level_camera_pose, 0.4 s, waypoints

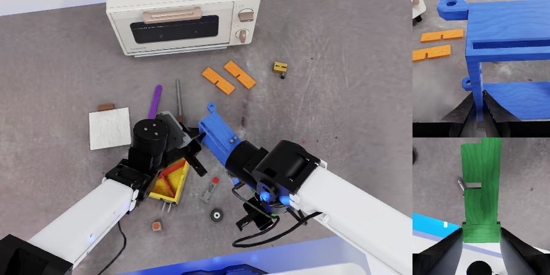R 140 654 82, 15 99 -8, 84 -9 54, 37. L -11 687 264, 65 50 57, 62 7 -78, 6. Camera 764, 0 94 34, 100 0 0
R535663270515599492584491554037 L497672316565550557562507422006

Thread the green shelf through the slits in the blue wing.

R529662278509600499583492555025 L502672311571550550555504417000
